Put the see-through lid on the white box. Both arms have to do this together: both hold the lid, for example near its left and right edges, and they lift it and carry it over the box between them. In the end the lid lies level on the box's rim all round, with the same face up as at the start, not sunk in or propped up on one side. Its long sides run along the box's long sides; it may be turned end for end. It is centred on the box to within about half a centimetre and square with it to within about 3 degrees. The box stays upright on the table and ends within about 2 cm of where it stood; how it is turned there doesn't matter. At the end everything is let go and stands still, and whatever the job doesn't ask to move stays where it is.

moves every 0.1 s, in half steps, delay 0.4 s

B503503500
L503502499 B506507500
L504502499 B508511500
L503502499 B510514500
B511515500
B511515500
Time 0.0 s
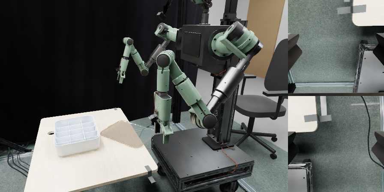C520 R450621657472596490470501596077e503604693 L520620440500600499467501594075e566596438 E500550

B511515500
B511515500
B511515500
B511515500
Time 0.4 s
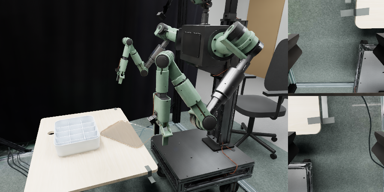C520 R448621654472596490470501596077e502604690 L519620437500600499467501594075e565596435 E500550

B511515500
B508511500
B506507500
B503504500
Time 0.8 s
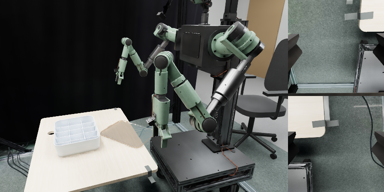C520 R447621649472596490470501596077e500604686 L517620432500600499467501594075e563596431 E500550

hold
hold
hold
R500502487502492501481 L500502513500504500483
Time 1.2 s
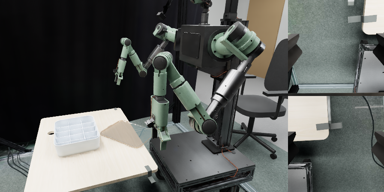C520 R446621646472596490470501596077e499604682 L516620429500600499467501594075e562596428 E500550

R499502477503482499481 L498502525500508500483
R498502472503480499486 L497502528500508500487
R499502477502484501500 L499502523500506500500e504494487
R499502477502484501500e486490512 L499504523500506500500e507492479
R498502472504480499500e481488513 L499504523500508500500
R498504474504478499500 L498504527500508500500
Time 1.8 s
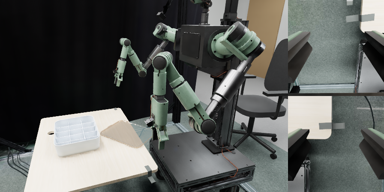C520 R446621643474596489463500593055e498604682 L516621432500600499470501595056e562596429 E500550

R499504477502484501500 L498504525500508500500
R499504477502484501500 L498504525500508500500e503492484
R500504475503480499500 L498506527500508500500e503490478
R500504473503480499500 L499506523500508500500
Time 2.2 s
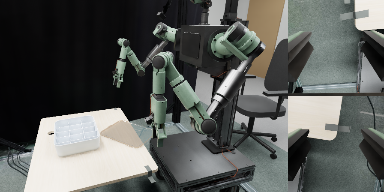C520 R446622638476596488452498587056e495602682 L516621436500600499475501597055e562596427 E500550

R500504475504484501500 L499504523500506500500
R499506477504484501500e484490503 L498506525500506500500
R498506474503480499500e484490505 L498506527500508500500e500492487
R498506474503480499500 L498506527500508500500e499488483
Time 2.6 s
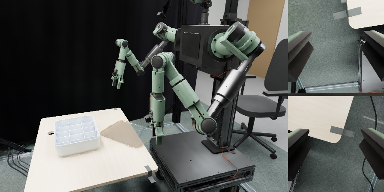C520 R446623633478597487440497580056e493602681 L515622442500600499481501598055e562595426 E500550

R499504477502484501500 L500506521500508500500
R500504475502484501500 L499506523500508500500
R500506473504482499500 L498506527500508500500
R498508472504480499500 L498508527500508500500e495494494
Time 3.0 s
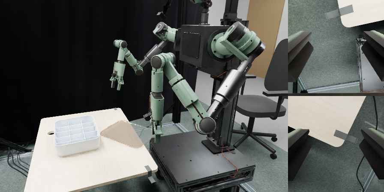C520 R446624627480597486428495569056e490600680 L515624448500600499487501599055e561595427 E500550

R498506474502482501500 L498508525500506500500e497492491
R499506477502482501500 L499506523500506500500
R500508475503482499500 L498506525500508500500
R500508473503482499500 L498508527500508500500
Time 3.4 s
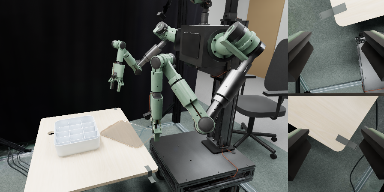C520 R445625622482597486419493559056e488599678 L515625454500600499492501600055e561595427 E500550

R500506475502482501500 L498508525500508500500
R500506475502482501500 L498508525500508500500e494496498
R500508475504482499500 L498508525500508500500e494494498
R498508474504482499500 L498508525500508500500
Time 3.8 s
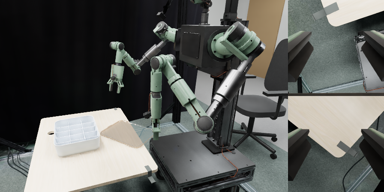C520 R445627616484598485412493546056e486598676 L514627459500600499497501600055e560594428 E500550

R498506474502482501500 L498508525500506500500
R500506475502482501500 L498508525500506500500
R500508475503482499500 L498508527500508500500
R500510473503482499500 L498510527501508498500
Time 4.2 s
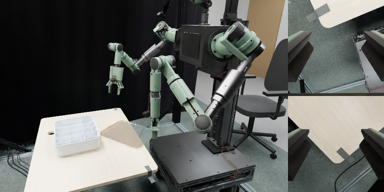C520 R445629611486598486406492533056e484596673 L514628464500600499504501600055e559594429 E500550

R500508475503482499500 L497510524500506500500
R500508475503482499500 L498508525502508501500
R500508475502482501500 L498508525502508501500
R500508473504482501500 L498510525500506500500
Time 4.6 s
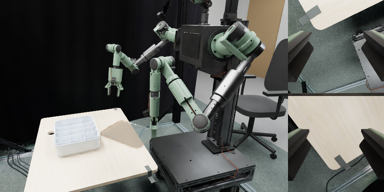C520 R445630606488598486403491521056e482595671 L514630469500600499508501600055e557594431 E500550

R500508475504484499500 L498510525500508500500
R498508474503482499500 L498510525500508500500
R498510474502482501500 L498510527500506500500
R500510473502482501500 L498510527500508500500
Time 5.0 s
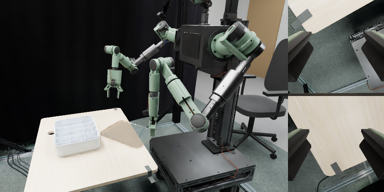C520 R445632600491599487401492505056e480594667 L513632475500600500515500599055e556595434 E500550

R500508475503482499500 L498510525500508500500
R500510475503482499500 L498510525500506500500
R500510473502482501500 L498510525500508500500
R500510475504482501500 L498510525500508500500
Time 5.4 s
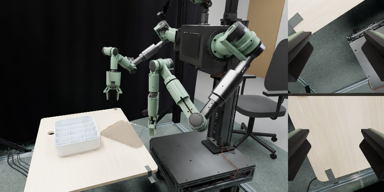C520 R444635594493599488401492492056e478592663 L513634481500600500520500598055e555596437 E500550

R500510475504482499500 L498510525500506500500
R500508475503482499500 L498510527500508500500
R500508475502482501500 L498510527500508500500
R498510472502482501500 L498510525500506500500e499508523
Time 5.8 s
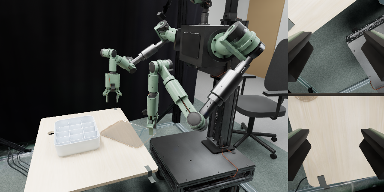C520 R444637589495599489403492477056e476591659 L512637486500600500526500597055e554596440 E500550

R500510473503482499500 L498512525500506500500e501508523
R500510475503484499500 L498512527500508500500
R500510475503482499500 L498512525500508500500
R500510475504482501500 L498510525500506500500
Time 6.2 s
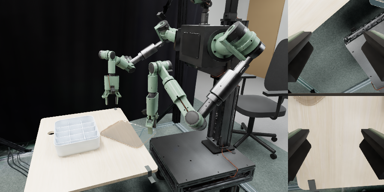C520 R444639584496599491407493464056e475589655 L512639492500600500531500595055e553596443 E500550

R498510474504482501500 L498510525500508500500
R500512475503482499500 L498512525500508500500
R500510475503484499500e508498467 L498512525500506500500
R500510473502482501500e509500465 L498512527500508500500
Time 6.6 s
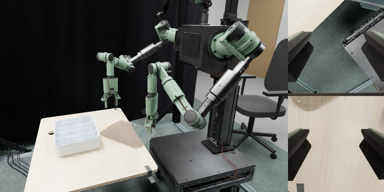C520 R444641578498600492413495451056e474587650 L512641497500600500536500593055e553597447 E500550

R500512473502482501500 L497512524500508500500
R499506485502490501500 L498506514
R500504487503492499500 L500506513500504500500
R499508483503488499500 L499508516
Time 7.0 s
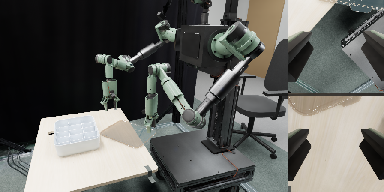C520 R444644573499600494421496439056e474585644 L511644502500600500542500591055e552597450 E500550

R500508481502488501500e510500474 L498508518500504500500
R501508484502488501500e512502475 L499508516500506500500
R501506484500490500500 L500506515
R500506485500492500500 L498506514500504500500
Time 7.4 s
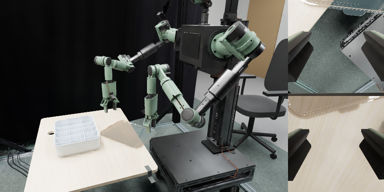C520 R444646569500600496427497432056e474584639 L511646506500600500545500589055e551597452 E500550

R499504489503494499500 L499504510
R501504492503494499500 L499504508
R499504489500492500500 L499504508502502501500e492492493
R501504492500494500500e514504483 L499504510e490492493
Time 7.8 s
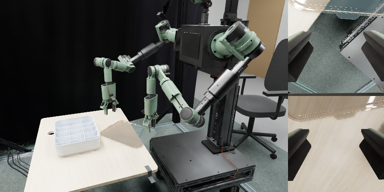C520 R444647565500600497433498426056e475583635 L511647509500600500548500588055e551597454 E500550

R501504492502496501500e514506481 L498504506500502500500
R501504492502496501500 L500504506
R500502494500494500500 L500504506500502500500
R500502494 L500502506
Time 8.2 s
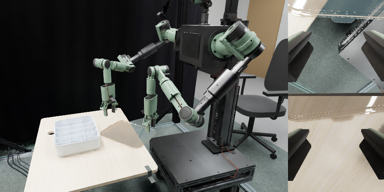C520 R444648564501600498436499423056e475582633 L511648512500600501550499587055e550597455 E500550

R500502494500496500500 L500502506500502500500
R500502494 L498502506
R499502496502496501500e513504485 L499502504
R501502496e514504483 L501502504500502500500e491492495
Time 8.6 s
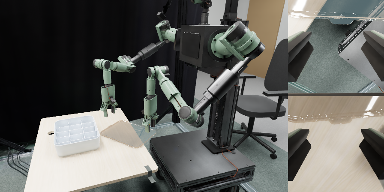C520 R444649562501600499439499420056e477582630 L510649513500600500551500586055e549596455 E500550

R504504495 L501502504e489490494
R501504496500498500500 L499502504
R499502496500496500500 L499502504
R499502496 L499502504500502500500
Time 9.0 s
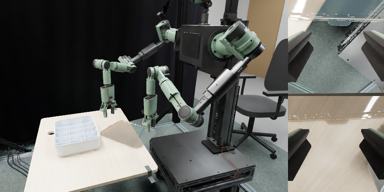C520 R443649560500600499442499418056e478582628 L510649514500600501552499585055e549596455 E500550

R499502496500496500500 L499502504
R499502496e511502487 L501502504
R501502496500498500500e513502485 L501502504
R501502496 L499502504500502500500
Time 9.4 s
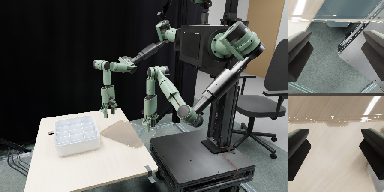C520 R444650560501600499443500418056e479583627 L510650515500600500553500585055e548595455 E500550

Le491492495
Le493494496
hold
hold
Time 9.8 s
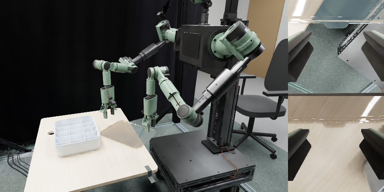C520 R444650559500600499445499416056e480583625 L510650515500600500553500585055e547595455 E500550

hold
R497510501501498498500 L503512497
R492522504 L506522495
R490524505 L506526494
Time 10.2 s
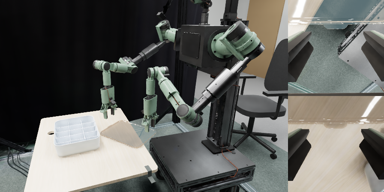C520 R444650559501600499445500416056e480583625 L510650516500600500554500584055e547594454 E500550

R490524505 L506526495
R492526504 L505526497
R495528503 L503526497
R495526503e513508492 L503528497
R495526503e514508490 L503528497
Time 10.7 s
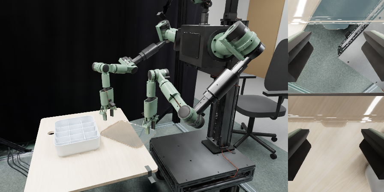C520 R442654559501600499446500416056e480583625 L511654515500600501554500584055e549595453 E500550

R499516502 L503516497
R500514500 L501514498
R500520500 L500520500
R499522502 L500522500
